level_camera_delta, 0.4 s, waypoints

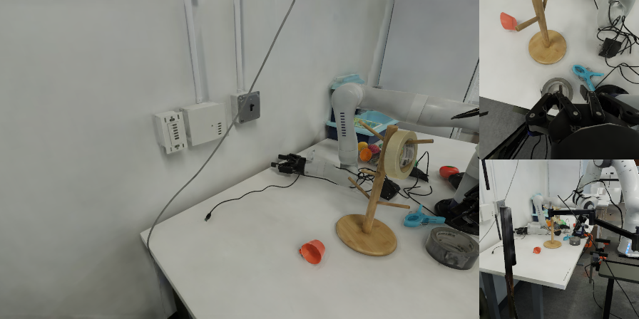R 557 446 487, -39 88 28, 58 0 82, 49. Camera 551, -2 45 89, 100 5 0

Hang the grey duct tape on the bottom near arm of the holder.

R512570502497500496499
